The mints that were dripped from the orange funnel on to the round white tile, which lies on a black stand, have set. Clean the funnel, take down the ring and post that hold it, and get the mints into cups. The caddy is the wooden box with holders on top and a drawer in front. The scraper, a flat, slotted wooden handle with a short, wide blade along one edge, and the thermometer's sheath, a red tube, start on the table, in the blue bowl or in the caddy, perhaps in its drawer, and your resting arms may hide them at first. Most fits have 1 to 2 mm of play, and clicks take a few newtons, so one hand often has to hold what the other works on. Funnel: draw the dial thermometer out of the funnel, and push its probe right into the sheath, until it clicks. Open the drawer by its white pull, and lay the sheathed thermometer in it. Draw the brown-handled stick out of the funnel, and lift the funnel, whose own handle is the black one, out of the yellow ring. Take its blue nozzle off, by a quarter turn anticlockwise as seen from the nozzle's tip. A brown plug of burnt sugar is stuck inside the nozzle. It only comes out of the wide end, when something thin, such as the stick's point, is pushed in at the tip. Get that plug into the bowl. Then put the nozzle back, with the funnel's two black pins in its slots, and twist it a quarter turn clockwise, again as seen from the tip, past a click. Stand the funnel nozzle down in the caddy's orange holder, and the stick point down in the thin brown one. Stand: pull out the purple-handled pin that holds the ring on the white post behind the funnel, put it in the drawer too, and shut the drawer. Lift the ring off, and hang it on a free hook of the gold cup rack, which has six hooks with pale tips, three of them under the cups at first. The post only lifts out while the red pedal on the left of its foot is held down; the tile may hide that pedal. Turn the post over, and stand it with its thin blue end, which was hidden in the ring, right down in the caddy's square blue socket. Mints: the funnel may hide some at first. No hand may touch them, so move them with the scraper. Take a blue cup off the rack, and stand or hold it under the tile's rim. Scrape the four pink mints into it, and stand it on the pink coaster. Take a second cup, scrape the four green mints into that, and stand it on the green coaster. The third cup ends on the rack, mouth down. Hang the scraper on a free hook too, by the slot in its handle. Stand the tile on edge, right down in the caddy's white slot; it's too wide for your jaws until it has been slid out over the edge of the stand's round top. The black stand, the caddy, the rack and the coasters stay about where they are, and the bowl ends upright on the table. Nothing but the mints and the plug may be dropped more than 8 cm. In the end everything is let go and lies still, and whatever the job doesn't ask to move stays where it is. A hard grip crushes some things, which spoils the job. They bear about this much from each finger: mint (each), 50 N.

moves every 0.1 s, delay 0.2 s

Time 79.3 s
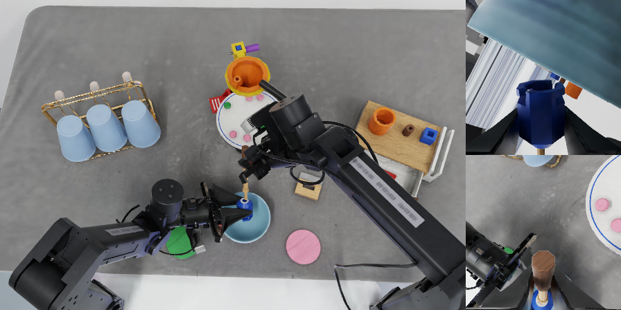C569 R499693320438577515564539566013 L504720304595528515473548584034

R499507495
R500508495
R500507496
R500506496
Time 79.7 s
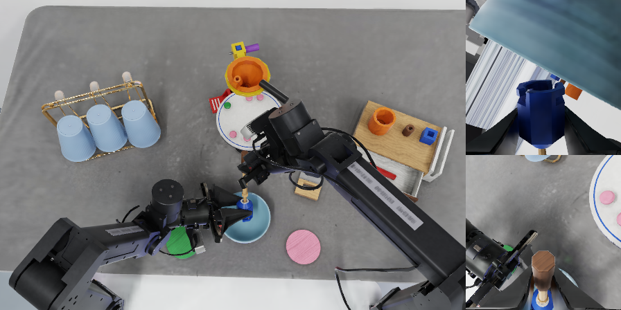C569 R499696318437576515564540566013 L504720304595528515473548584034

R501508496 L500498501
R501509495 L500497501
R501510494 L501496502
R502510495 L501495502
